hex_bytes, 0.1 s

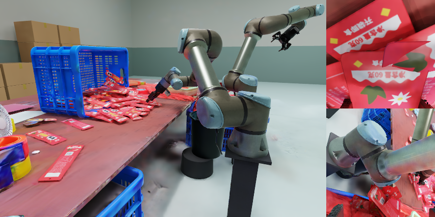R 862 -55 1545, -75 57 -33, -65 -72 24, 88. L -109 351 1433, -66 74 13, -33 -13 -94, 67. Camera 790, 0 28 96, 100 0 0

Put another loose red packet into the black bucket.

8008008008008008000038007FE7FA7F9803801A9A
